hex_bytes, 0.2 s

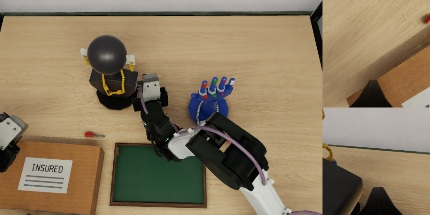R -42 784 439, -19 8 98, 98 -2 19, 0. L -375 752 237, 22 79 56, 79 19 -59, 0. Camera 871, 1 92 40, 100 -1 0

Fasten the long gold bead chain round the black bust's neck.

7F87F67FB808802801FFF7357B07A07BF6F567EFFF
